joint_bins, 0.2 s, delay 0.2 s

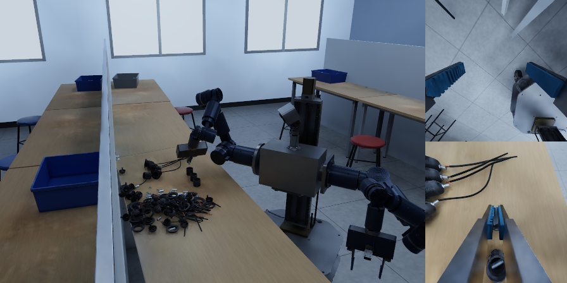R joints 79 72 93 115 136 -90 -29, 177 -569 85, -42 -47 -78, -75 67 1, 7. L joints -151 -50 138 -118 -72 118 -64, 469 436 -39, 11 2 -99, 2 -100 -2, 92. Torso joints 227. Base. Head -58 32. Camera 1685 484 871, -81 -48 -34, -51 86 0

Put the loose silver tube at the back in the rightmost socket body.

123 131 128 135 128 138 135 6 128 128 128 128 128 128 128 254 128 128 128 128 128 128
